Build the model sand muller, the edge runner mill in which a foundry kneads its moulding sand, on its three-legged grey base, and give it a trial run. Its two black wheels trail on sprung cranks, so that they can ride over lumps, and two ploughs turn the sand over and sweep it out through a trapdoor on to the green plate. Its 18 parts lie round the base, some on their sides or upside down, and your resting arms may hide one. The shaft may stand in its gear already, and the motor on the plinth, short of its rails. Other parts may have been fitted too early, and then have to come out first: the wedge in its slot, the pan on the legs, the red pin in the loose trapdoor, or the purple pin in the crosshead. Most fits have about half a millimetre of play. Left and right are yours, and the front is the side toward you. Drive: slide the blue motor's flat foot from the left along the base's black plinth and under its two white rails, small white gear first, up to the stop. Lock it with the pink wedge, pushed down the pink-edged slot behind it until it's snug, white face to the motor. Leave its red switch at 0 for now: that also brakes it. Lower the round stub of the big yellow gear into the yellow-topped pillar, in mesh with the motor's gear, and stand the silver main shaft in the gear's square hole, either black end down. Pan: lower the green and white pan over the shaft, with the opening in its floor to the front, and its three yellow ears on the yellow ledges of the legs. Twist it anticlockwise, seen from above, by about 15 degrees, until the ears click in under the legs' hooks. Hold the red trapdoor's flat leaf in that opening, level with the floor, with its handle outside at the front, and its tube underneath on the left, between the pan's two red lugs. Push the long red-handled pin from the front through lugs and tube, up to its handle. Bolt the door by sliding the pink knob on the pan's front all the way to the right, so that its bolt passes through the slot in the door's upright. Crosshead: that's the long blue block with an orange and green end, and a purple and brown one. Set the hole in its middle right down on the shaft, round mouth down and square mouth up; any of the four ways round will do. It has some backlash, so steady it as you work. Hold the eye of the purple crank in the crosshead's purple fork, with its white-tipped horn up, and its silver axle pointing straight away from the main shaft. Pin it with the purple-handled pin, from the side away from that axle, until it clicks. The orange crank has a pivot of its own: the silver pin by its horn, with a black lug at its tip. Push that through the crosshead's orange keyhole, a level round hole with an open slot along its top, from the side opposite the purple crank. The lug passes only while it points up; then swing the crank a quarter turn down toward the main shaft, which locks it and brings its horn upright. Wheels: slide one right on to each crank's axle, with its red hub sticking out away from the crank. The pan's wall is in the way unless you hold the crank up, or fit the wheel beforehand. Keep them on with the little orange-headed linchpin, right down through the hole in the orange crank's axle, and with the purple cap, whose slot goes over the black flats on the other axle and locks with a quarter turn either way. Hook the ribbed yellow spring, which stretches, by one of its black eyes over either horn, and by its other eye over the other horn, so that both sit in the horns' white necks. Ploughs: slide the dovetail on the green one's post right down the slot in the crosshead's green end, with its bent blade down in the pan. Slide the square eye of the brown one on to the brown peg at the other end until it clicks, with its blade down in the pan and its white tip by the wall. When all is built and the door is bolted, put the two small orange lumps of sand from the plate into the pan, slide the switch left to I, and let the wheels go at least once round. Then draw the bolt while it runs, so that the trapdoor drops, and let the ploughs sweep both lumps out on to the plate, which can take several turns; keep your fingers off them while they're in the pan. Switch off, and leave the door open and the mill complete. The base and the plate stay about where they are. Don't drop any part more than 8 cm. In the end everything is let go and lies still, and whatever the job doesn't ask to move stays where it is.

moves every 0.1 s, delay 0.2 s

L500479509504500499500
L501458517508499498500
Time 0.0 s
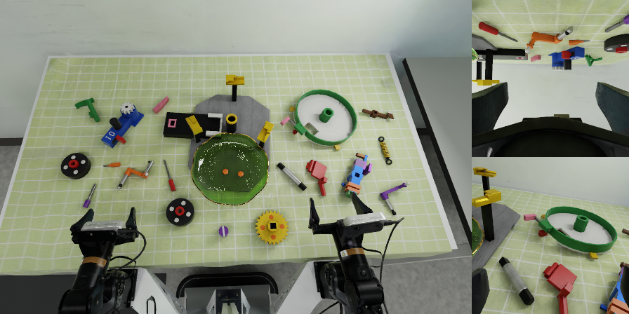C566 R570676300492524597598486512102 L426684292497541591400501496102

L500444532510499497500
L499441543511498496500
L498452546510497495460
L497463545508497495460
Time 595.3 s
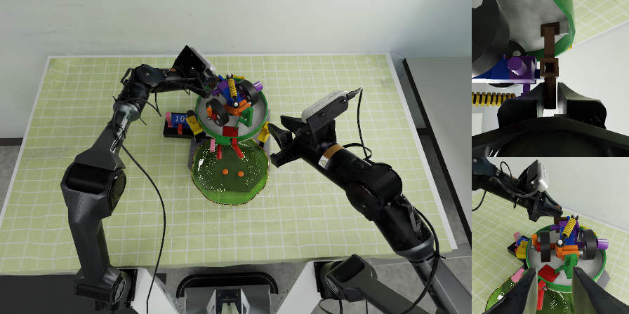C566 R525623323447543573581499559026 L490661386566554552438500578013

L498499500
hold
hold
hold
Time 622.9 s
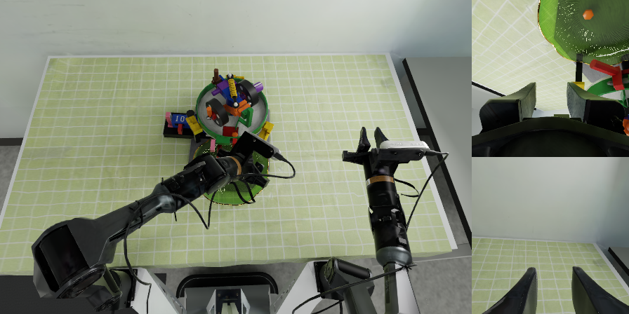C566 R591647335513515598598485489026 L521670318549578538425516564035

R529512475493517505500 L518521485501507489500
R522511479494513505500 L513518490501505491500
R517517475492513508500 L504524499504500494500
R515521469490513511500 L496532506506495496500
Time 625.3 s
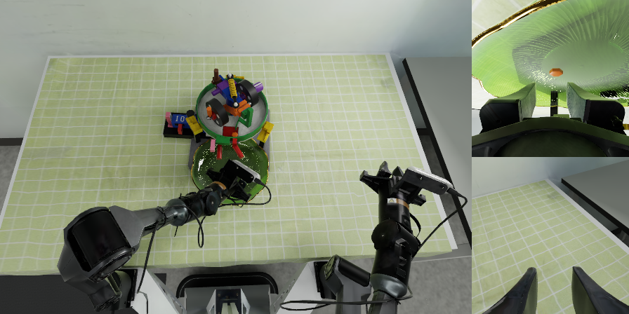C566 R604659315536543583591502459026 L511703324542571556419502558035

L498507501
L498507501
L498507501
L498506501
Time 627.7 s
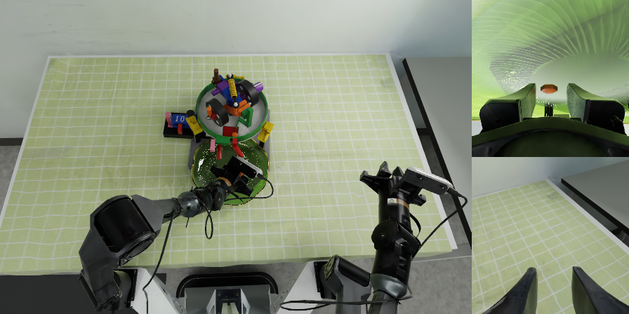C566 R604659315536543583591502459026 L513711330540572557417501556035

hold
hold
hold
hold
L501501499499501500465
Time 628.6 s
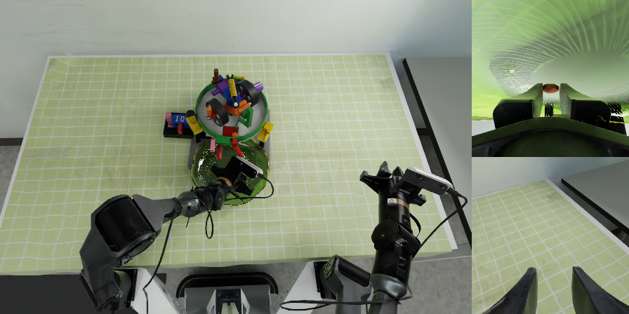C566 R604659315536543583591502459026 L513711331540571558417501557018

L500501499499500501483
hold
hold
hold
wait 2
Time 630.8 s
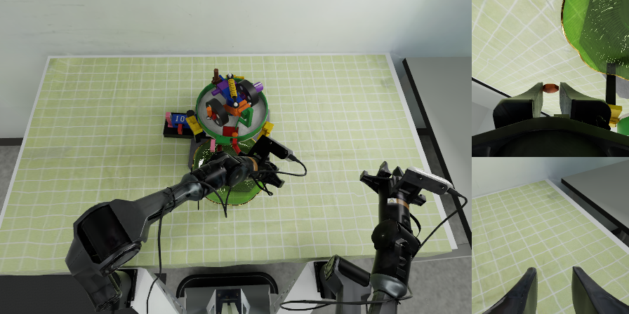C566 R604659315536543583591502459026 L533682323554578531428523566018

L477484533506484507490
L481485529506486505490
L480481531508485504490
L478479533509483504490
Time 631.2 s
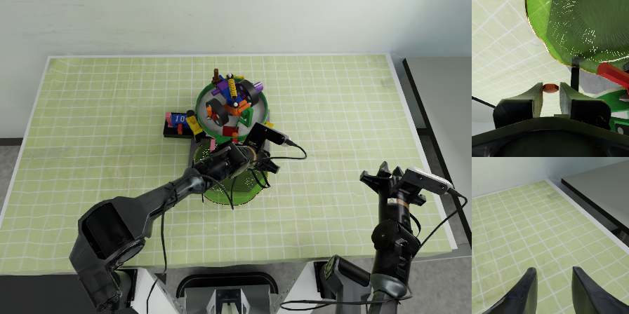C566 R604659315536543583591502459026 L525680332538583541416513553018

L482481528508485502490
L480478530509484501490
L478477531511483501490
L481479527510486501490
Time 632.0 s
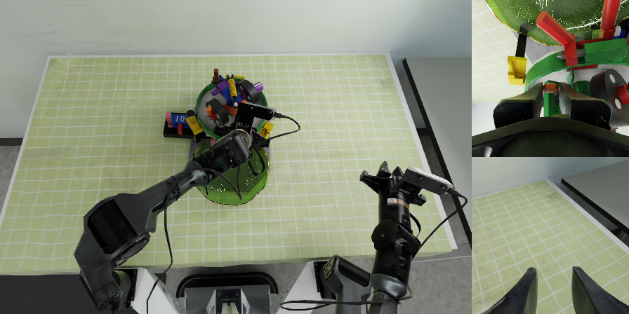C566 R604659315536543583591502459026 L513672347514578561403499524018

L494502510506496498490
L496506508505497498490
L499504507504499498490
L501502506504500498490
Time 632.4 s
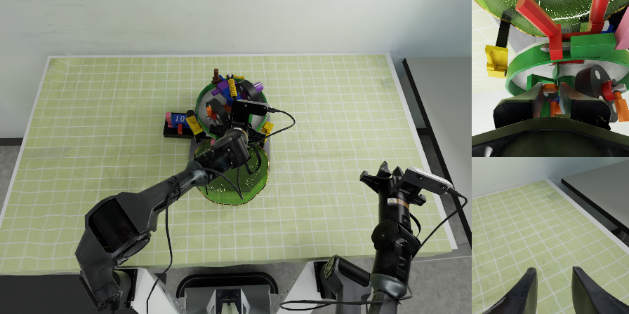C566 R604659315536543583591502459026 L509673351509574567401498515018

L502502505503501498490
L503502504503501498490
L503503504503501498490
L502502504503501498490
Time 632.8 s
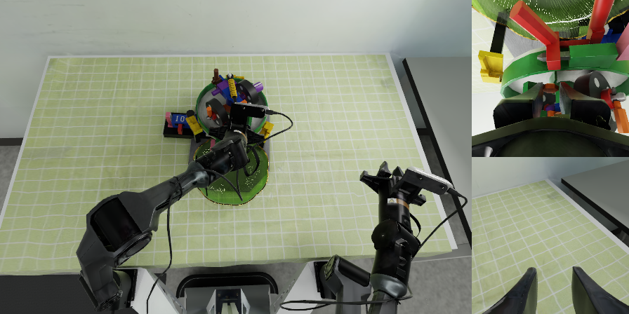C566 R604659315536543583591502459026 L508675352508573568401498513018

L503499503503502498490
L503497503503502498490
L503495503503502498490
L503494503503501498490
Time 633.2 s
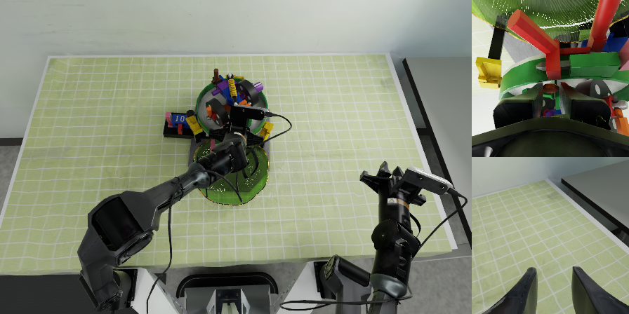C566 R604659315536543583591502459026 L508678352508573568401498513018

L503494503502501498490
L502494503502501498490
L502494503
L501495502
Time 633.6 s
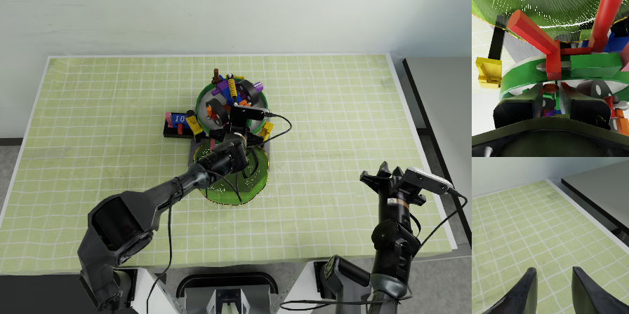C566 R604659315536543583591502459026 L508678352508572568401498513018

L500496501
L500497501
L500498500
L500498500
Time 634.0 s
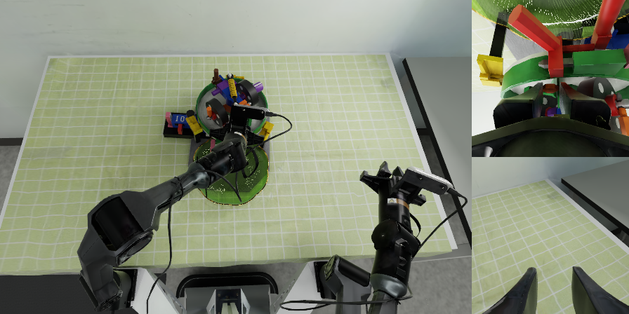C566 R604659315536543583591502459026 L509677352509572569401499514018

L500498500
L500498500
hold
hold
hold
L500499500500500500514
L500499500500500500509
L500499500500500500505
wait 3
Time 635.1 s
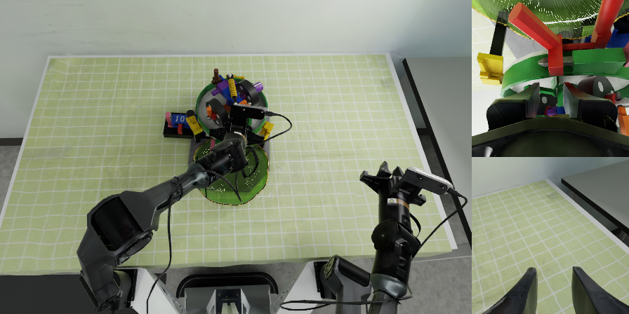C566 R604659315536543583591502459026 L509677352509571569401499514026

hold
hold
hold
hold
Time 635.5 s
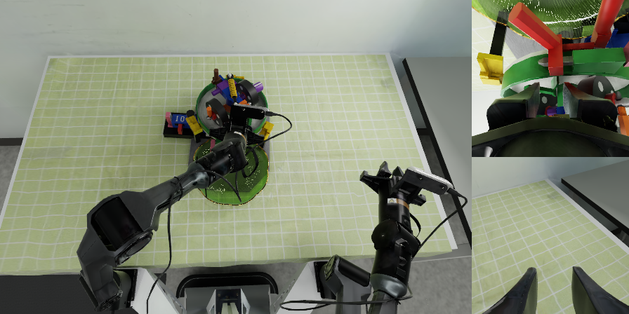C566 R604659315536543583591502459026 L509677352509571569401499514026

hold
L498492491
L497484483
L494477474496497499500
L493475466492495499500
L480473468489496495500
L469470474488498491500
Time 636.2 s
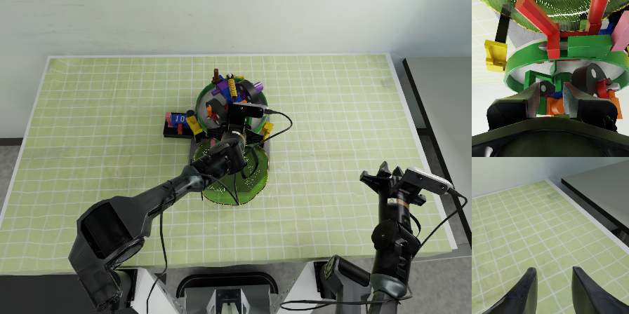C566 R604659315536543583591502459026 L508670348510571569401502512026

L463477489494501490474
L458489502500503492474
L460497509504505493489
L474500508505505495500
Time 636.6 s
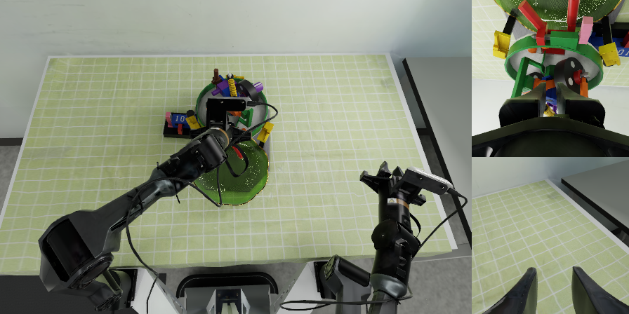C566 R604659315536543583591502459026 L498658342516575564401513509006

L475499507508504495500
L471499507510503495500
L465499507512503494500
L473499506509503496500
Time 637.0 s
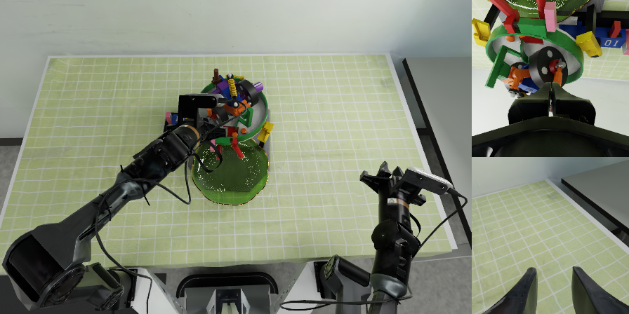C566 R604659315536543583591502459026 L486657344522570568402518513000

L473501504511503497500
L470504503514503497500
L466506503515503497500
L468514506515503500500
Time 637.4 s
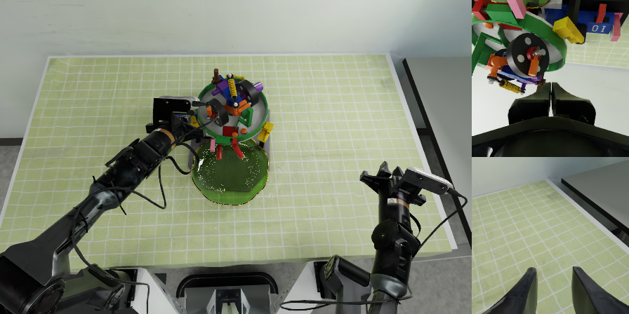C566 R604659315536543583591502459026 L474656346526560576404520518000

L472522509516503502500
L477524509514503502500
L488530511509503504500
L498538513504504504500
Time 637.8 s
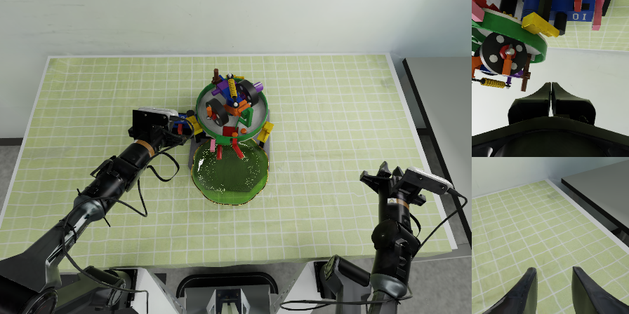C566 R604659315536543583591502459026 L463660347528546584404515524000

L503546515502505506500
L503537510500503504500
L505538509499503504500
L507541509497504504500
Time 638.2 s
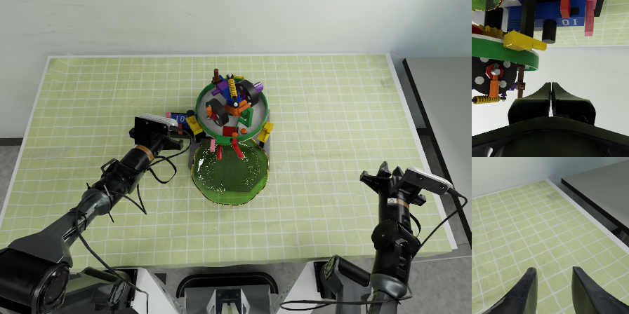C566 R604659315536543583591502459026 L461670351530542586405508529000

L509545510497504504500
L507538507497503504500
L507532505498503504500
L506528504498502503500
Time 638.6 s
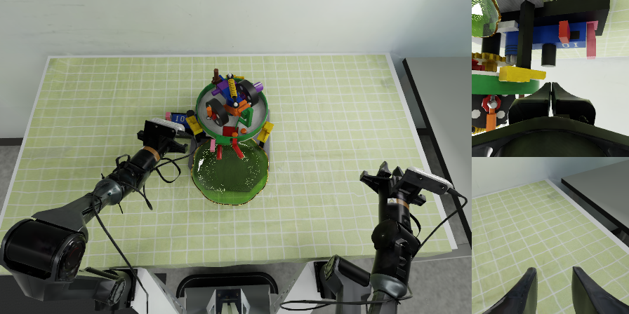C566 R604659315536543583591502459026 L463682355531546583406504533000

L506525504499502502500
L506522503
L506518503499502501500
L506515502
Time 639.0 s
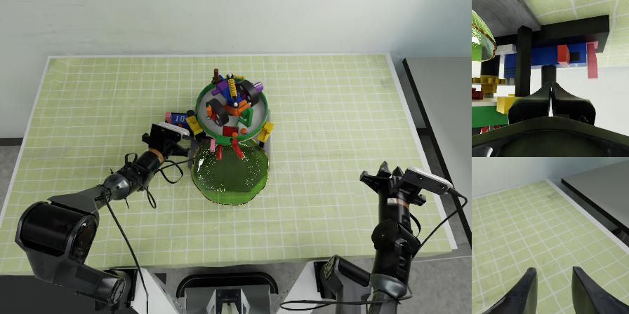C566 R604659315536543583591502459026 L463690356531549582406501535000

L506514502
L506514501499502500500
L505514501
L505513501499501501500
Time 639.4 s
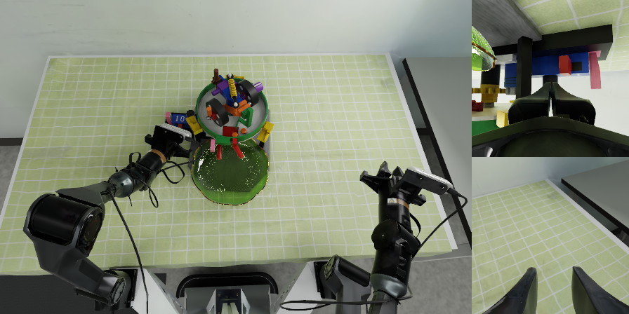C566 R604659315536543583591502459026 L464694356531550581407500536000

L504511501
L504508500
L503506500
L503505500
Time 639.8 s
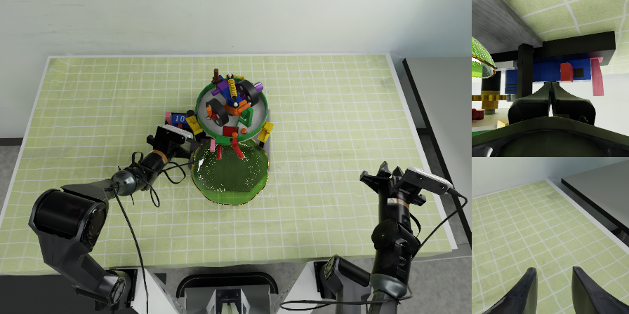C566 R604659315536543583591502459026 L465697357532551580407499537000

L503505500
L503505500
L503505500
L502502500
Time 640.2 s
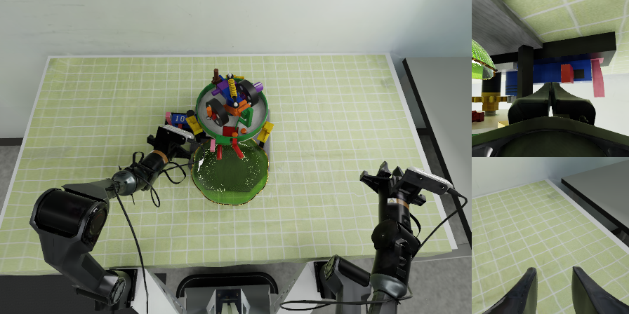C566 R604659315536543583591502459026 L465697357532551580407499537000

hold
hold
hold
L503504505
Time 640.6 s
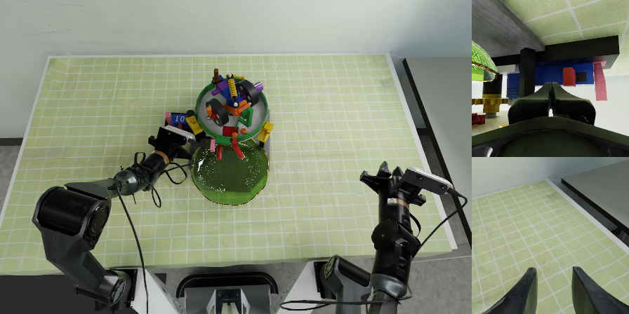C566 R604659315536543583591502459026 L465698357532551580407500537000

L505506510
L506507512
L504505508
L503504506
L503504505500501500500
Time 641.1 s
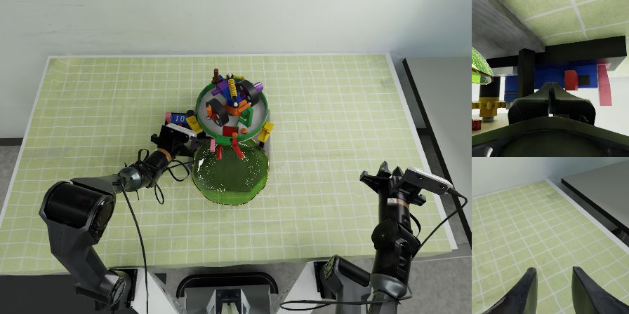C566 R604659315536543583591502459026 L467700360532551580407500537000

L503505506
L503504507
L504504507
L503504506
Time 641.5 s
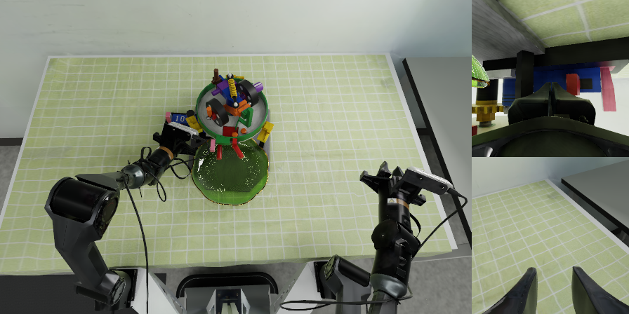C566 R604659315536543583591502459026 L468701362532551580407500537000

L502503503
L502502500
hold
hold
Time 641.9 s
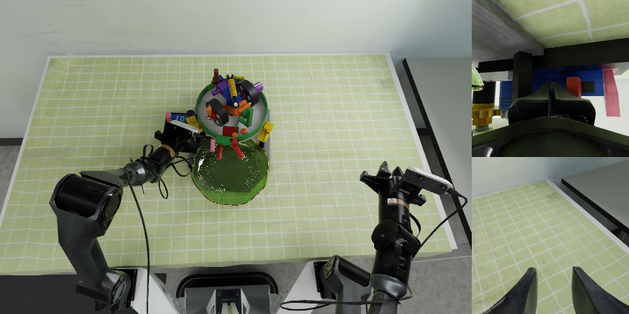C566 R604659315536543583591502459026 L468702364532551580407500537000

hold
L497501500
L494501500
L492501500
L491501500
L489501500
L490501499
